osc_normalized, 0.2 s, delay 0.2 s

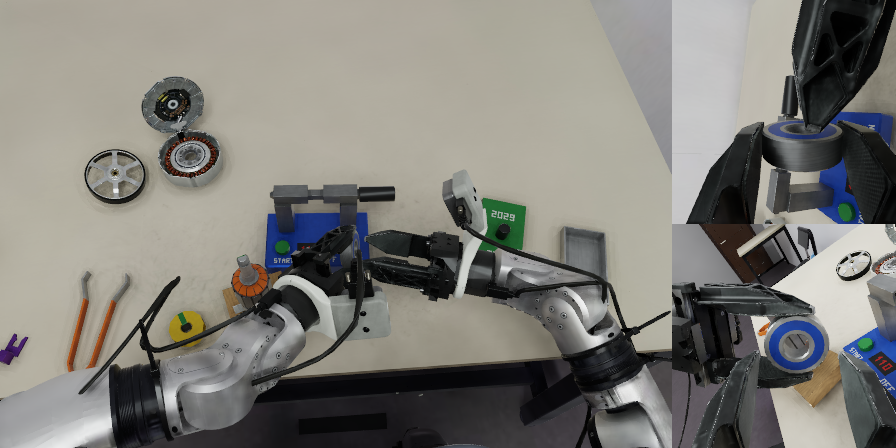R 309 -73 160, 46 89 -4, 76 -42 -50, 48. L 318 -53 160, 61 -70 -37, -52 -1 -85, 42. Camera 60 31 687, 48 -12 -87, -25 -97 0

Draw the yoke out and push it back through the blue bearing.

[0.027, -0.049, -0.030, 0.170, 0.036, -0.120, 0.08, 0.125, 0.015, -0.009, 0.105, 0.113, 0.028, 1.00]
